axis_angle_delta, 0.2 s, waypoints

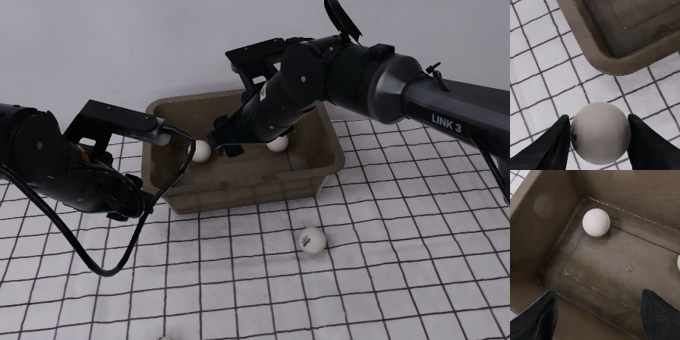R 472 44 133, 43 41 -80, 57 -82 -11, 57. L 369 198 128, 45 -9 -89, -33 -94 -7, 39. Camera 19 16 544, 69 1 -73, -2 -100 -4

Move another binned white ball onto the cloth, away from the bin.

right position: 4.2 3.1 -3.2; rotation: 0.85 -0.52 -0.06 8.7; gripper: 5.6
left position: 0.1 0.1 0.2; rotation: -0.65 -0.69 0.32 1.4; gripper: 3.4
